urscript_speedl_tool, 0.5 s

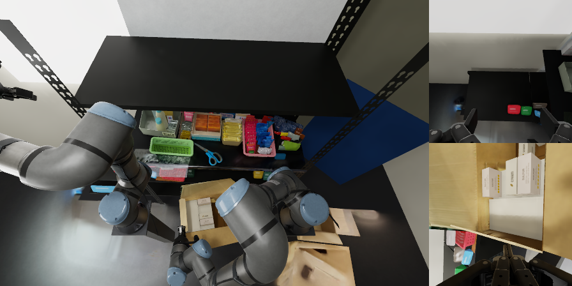R -146 1146 142, -6 75 66, 12 66 -74, 0. L -747 601 552, 0 88 48, 100 0 0, 88. Camera 1015, 2 86 51, 100 -2 0

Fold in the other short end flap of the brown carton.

speedl(in_tool([0.035, 0.001, 0.033, -0.17, -0.03, 0.00]), a=5) # right
rq_move(255) # right
speedl(in_tool([0.000, 0.000, 0.000, 0.00, 0.00, 0.00]), a=5) # left
rq_move(0) # left
